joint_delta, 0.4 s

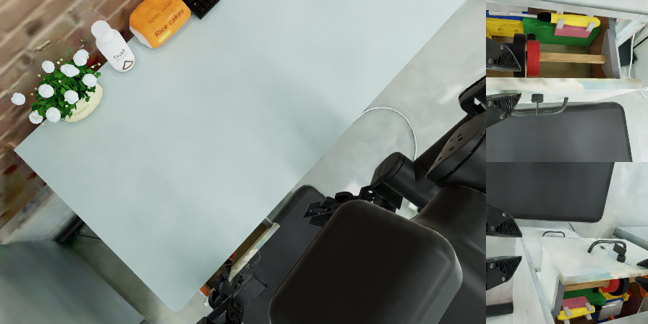R joints 2 -60 85 -109 15 19 -15, 79 -131 -109, 33 51 -79, 92 1 39, 25. L joints -3 58 -77 -119 -10 40 -5, 131 138 -111, 22 -35 -91, -97 -1 -23, 30. Camera 199 22 998, 11 -12 -99, -73 -69 0

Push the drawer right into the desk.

R500500500500500500500501 L506501495506503504496501
